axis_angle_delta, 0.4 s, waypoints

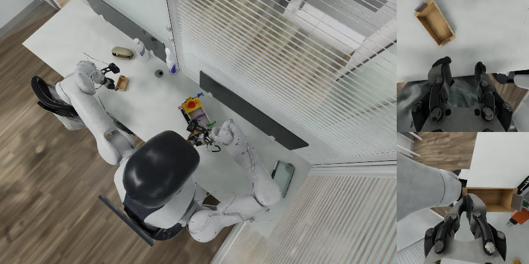R 253 39 294, -53 54 -65, 84 22 -50, 3. L 222 700 171, 19 -4 -98, -6 -100 3, 42. Camera 139 -96 1312, 17 13 -98, 63 -77 1

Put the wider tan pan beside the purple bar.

right position: 0.0 0.0 0.0; rotation: 0.99 0.15 0.01 0.1; gripper: 0.0
left position: 0.7 5.0 -7.6; rotation: 0.12 -0.36 0.92 23.0; gripper: 4.4
